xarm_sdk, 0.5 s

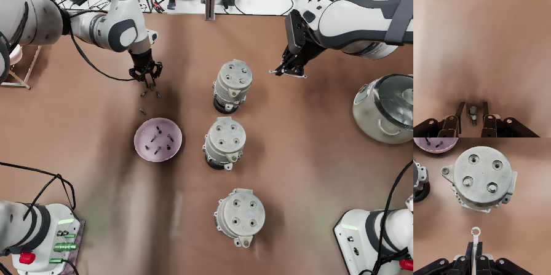R 486 -225 224, 3 37 -93, 100 1 3, 7. L 574 256 11, -20 -6 -98, 33 -94 -1, 27. Camera -2 20 838, 37 -1 -93, 2 -100 2
right.set_servo_cartesian([485.8, -224.8, 224.4, 178.0, -21.6, 91.3])
right.set_gripper_position(70)
left.set_servo_cartesian([574.2, 256.4, 10.9, -179.2, 12.3, 19.6])
left.set_gripper_position(259)

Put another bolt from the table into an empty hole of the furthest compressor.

right.set_servo_cartesian([485.9, -224.8, 224.5, 178.0, -21.6, 91.3])
right.set_gripper_position(0)
left.set_servo_cartesian([573.4, 257.4, 12.0, -179.9, 12.3, 19.7])
left.set_gripper_position(3)
